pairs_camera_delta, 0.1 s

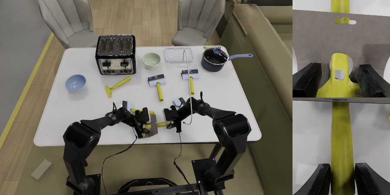R 125 149 946, -46 52 72, -15 -84 52, 27. L 1 164 936, 55 39 74, 13 83 -54, 40. Camera 906, 0 -54 -84

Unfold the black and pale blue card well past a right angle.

R: position x=-10 y=+9 z=-8 rotation rx=-4.2 ry=-1.9 rz=+1.3 grip=-27 | L: position x=-3 y=+1 z=+1 rotation rx=+0.7 ry=-0.5 rz=+0.4 grip=-1
